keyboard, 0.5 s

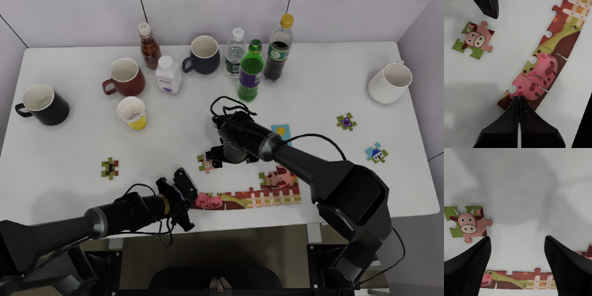R 47 811 269, 2 100 2, 99 -2 15, 66. L -68 834 165, 45 85 28, 55 -2 -84, 0. Camera 848, 2 94 35, 100 -2 0

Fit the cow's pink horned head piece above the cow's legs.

R> a38 f5 w11 i1 j1 z7
